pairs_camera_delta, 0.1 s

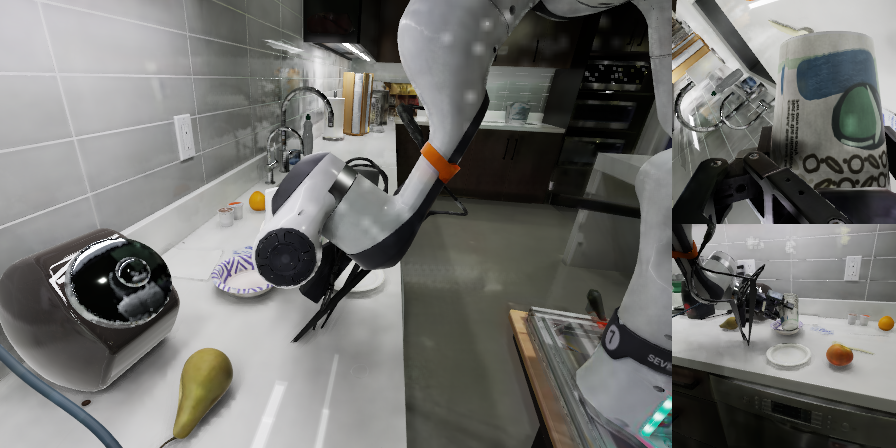R -87 17 712, -9 -6 99, -61 79 -1, 77. Camera 422, 4 -92 -40

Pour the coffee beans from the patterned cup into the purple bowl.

position x=-1 y=+0 z=+4 rotation rx=+0.7 ry=+0.2 rz=-7.8 grip=-1
